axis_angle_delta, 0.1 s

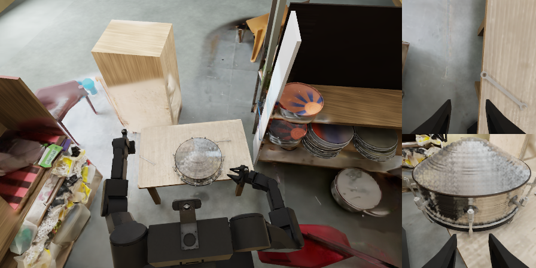R 394 -229 73, 52 81 -27, 84 -54 1, 35. L 578 328 95, 28 -2 -96, 5 -100 4, 40. Camera -161 -36 1281, 57 -4 -82, -10 -100 -2

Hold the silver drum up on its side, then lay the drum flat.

right position: 0.5 1.1 -0.3; rotation: 0.78 0.38 -0.50 0.6; gripper: 3.5
left position: 0.3 -0.2 -0.2; rotation: -0.05 0.42 0.90 8.2; gripper: 4.0
